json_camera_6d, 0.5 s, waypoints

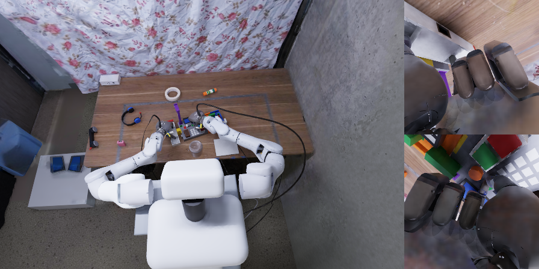R -55 -60 1475, -2 38 92, 35 87 -35, 0, tips -37 -151 228, -39 -159 232, -20 -140 138, -1 -142 133, 16 -149 128. L -198 -7 1452, 2 45 89, -32 -84 44, 65, tips -92 126 214, -96 208 218, -43 152 124, -25 150 119, -8 162 111. Camera 1305, -1 -47 -88
{"right": {"position": [-0.055, -0.060, 1.475], "rotation": [0.935, -0.321, 0.151, 0.355, 0.865, -0.355], "gripper": 0.000, "thumb": [-0.037, -0.151, 0.228], "index": [-0.039, -0.159, 0.232], "middle": [-0.020, -0.140, 0.138], "ring": [-0.001, -0.142, 0.133], "little": [0.016, -0.149, 0.128]}, "left": {"position": [-0.198, -0.007, 1.452], "rotation": [-0.947, 0.293, -0.129, -0.320, -0.841, 0.436], "gripper": 0.065, "thumb": [-0.092, 0.126, 0.214], "index": [-0.096, 0.208, 0.218], "middle": [-0.043, 0.152, 0.124], "ring": [-0.025, 0.150, 0.119], "little": [-0.008, 0.162, 0.111]}}

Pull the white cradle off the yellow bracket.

{"right": {"position": [-0.051, -0.056, 1.479], "rotation": [0.942, -0.306, 0.141, 0.337, 0.866, -0.370], "gripper": 0.000, "thumb": [-0.037, -0.151, 0.229], "index": [-0.039, -0.159, 0.232], "middle": [-0.020, -0.140, 0.138], "ring": [-0.001, -0.142, 0.133], "little": [0.016, -0.149, 0.128]}, "left": {"position": [-0.200, -0.002, 1.455], "rotation": [-0.945, 0.296, -0.137, -0.326, -0.834, 0.444], "gripper": 0.021, "thumb": [-0.092, 0.126, 0.214], "index": [-0.096, 0.208, 0.218], "middle": [-0.043, 0.152, 0.124], "ring": [-0.025, 0.150, 0.119], "little": [-0.008, 0.162, 0.111]}}
